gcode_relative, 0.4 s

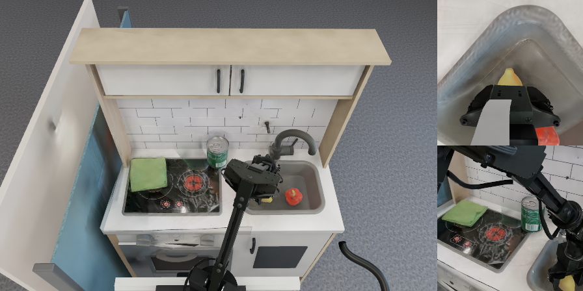R 300 -161 -39, -1 1 -100, 69 -72 -1, 51. Camera -200 8 857, 61 -4 -79, -5 -100 1

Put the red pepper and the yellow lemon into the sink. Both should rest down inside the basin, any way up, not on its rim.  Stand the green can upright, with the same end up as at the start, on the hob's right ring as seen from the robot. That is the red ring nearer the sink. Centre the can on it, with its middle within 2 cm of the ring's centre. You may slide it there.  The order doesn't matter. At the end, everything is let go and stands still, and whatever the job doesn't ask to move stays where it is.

G91 G1 X13.2 Y11.9 Z69.0 A1.5 B-4.2 C-5.4 S51.4
